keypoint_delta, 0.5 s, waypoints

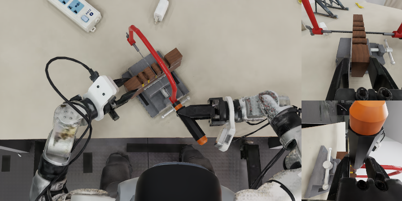R 72 838 155, -100 0 -6, 0 -100 -1, 24. L -46 841 217, 75 39 54, 59 -1 -81, 26. Camera 934, 0 98 21, 100 0 0

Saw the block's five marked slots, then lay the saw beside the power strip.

R523506471500480503499529504 L500500500485500521515500479
